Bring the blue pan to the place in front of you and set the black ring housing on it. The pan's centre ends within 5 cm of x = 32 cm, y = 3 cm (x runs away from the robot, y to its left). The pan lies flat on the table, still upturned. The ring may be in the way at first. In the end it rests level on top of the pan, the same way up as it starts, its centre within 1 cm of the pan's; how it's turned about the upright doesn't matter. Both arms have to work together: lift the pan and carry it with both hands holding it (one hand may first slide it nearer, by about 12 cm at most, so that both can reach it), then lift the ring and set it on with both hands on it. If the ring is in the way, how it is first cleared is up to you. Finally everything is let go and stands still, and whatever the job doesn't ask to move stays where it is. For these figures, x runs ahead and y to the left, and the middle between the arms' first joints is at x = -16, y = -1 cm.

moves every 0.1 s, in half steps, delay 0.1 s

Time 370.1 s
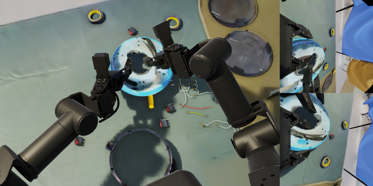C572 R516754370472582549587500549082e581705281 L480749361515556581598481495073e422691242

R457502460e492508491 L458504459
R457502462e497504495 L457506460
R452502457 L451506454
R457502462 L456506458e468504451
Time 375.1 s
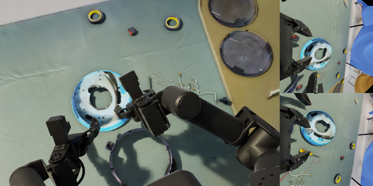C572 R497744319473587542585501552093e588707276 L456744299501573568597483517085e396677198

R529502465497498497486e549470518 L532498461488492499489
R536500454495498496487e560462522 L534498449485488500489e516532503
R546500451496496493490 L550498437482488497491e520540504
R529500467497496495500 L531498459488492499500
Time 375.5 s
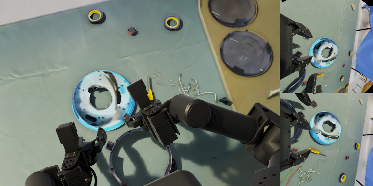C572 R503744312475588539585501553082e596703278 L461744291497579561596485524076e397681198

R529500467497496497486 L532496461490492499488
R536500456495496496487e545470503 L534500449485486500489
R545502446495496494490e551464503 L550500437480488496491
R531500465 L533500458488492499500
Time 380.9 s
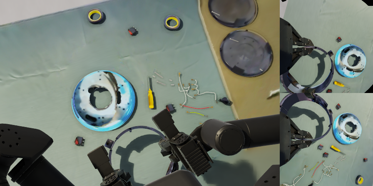C572 R524746288480594527581500559008e617681283 L481746258485596524585500553008e424656261

R469500547 L472498546
R462500560 L462498560e444456463
R459498563 L461496563e454452466
R458496565e459488540 L460494565
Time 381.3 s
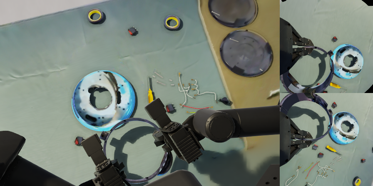C572 R518746296480594526581501559008e613682286 L476746266485596524585500553008e415651255

R459498567e457484541 L459496567
R459496569 L459496569
R471498548 L471496548
R472498546 L471496548
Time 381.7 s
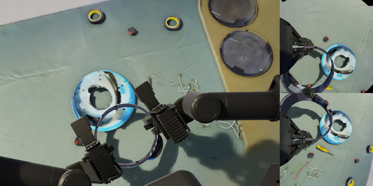C572 R511746308480594527581501559008e605680293 L468746278485596524585500553008e408645248

R465500554 L465498556
R458498567e453482534 L458496567
R472498546e467480526 L469496547
R474498547 L471496548
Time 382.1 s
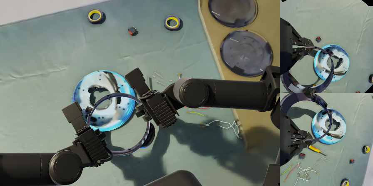C572 R503745319479594527581501559008e597678298 L461745289485596524585500553008e405641244

R465502554 L465500554e491504489
R458500565 L458498567e491506489
R473500544 L472498546
R475502543 L474500545
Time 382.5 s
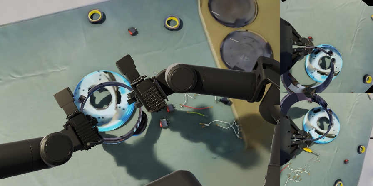C572 R497746329480594527581500559008e589676302 L454745299484596524585500553008e404641242

R472506546 L472504546
R471502548 L469502549
R476502539 L476500541
R484502525 L484500527e498512499
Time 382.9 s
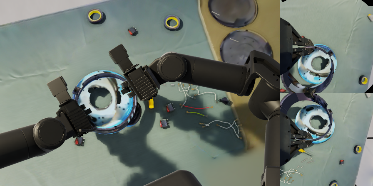C572 R492746336479594527581501559008e583675304 L450746306485596524585500553008e404641243

R489508518 L488506519e498516499
R492514514 L491512516
R492514514 L492512514
R494512513 L494510515
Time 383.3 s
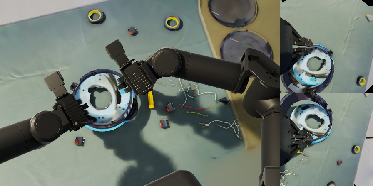C572 R489748340479594527581501559007e579675305 L447747311485596524584500554008e404643243

R495512511 L494510513
R495510509 L495510509
R499512504 L498512506
R502516501 L501514502
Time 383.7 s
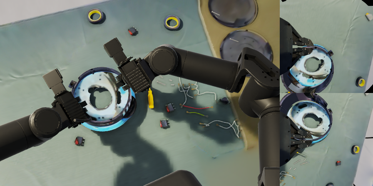C572 R488749342479594528581500559007e577675305 L446749313485596525584500554008e405643244

R502512499 L502512501
R501508496 L501508498
R501504498
R501504498
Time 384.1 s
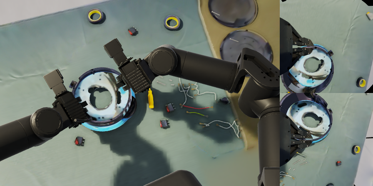C572 R488751342480594528581500559007e577675305 L446750313485596525584500553008e405644244

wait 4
R501502498498500499530 L500500500500500500529
R501502498498500499530 L500500500500500500529
R501498498500498500525 L502496501500500500524
R501492498500498500510 L502492499500500500509
R506472493 L504472493
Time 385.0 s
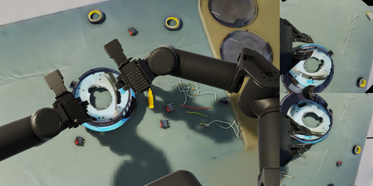C572 R488751342480594527581501559034e577675305 L446750312485596525585500553034e405644244

R509454490 L507452492
R513436498 L501434490
R520428504 L494428486e474484461
R530424519 L477426481e468486447
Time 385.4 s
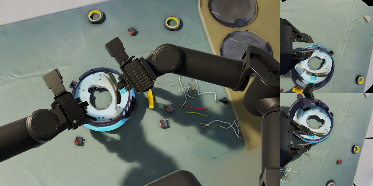C572 R492741339480595526581501559036e581672306 L446740309484596524585501553035e402640239

R535426529 L466428480
R529442529 L469444485
R519458522 L479458494
R507478510 L490478497
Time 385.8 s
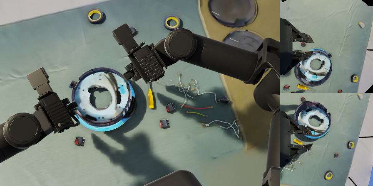C572 R497731343480594526580501559036e585667306 L441730305485596524585500553035e397637232

R502488507 L496488501
R501494504 L498494499
R501494502 L498496501
R501494502 L499496502
R499494502 L499496502
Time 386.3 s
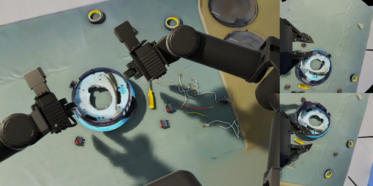C572 R498730344480594527580500559036e586666307 L440729305485596524585500553035e397636230

L499496502
hold
hold
hold
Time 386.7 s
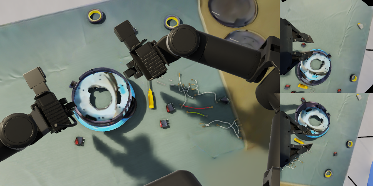C572 R498729344480594527581500559036e586665307 L440728305485596525585500553035e397636230

hold
hold
hold
hold
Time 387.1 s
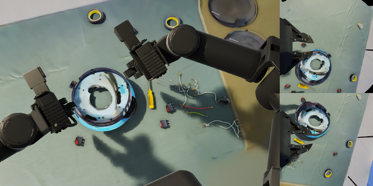C572 R498729344480594527581500559036e586665307 L440728305485596525585500553035e397636230

hold
hold
hold
hold
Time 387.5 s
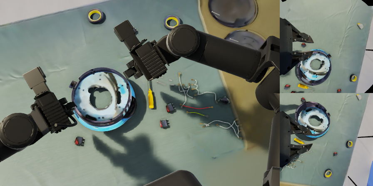C572 R498729344480594527581500559036e586665307 L440728305485596525585500553035e397636230

hold
hold
hold
hold
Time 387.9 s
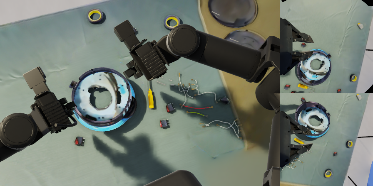C572 R498729344480594527581500559036e586665307 L440728305485596525585500553035e397636230

done
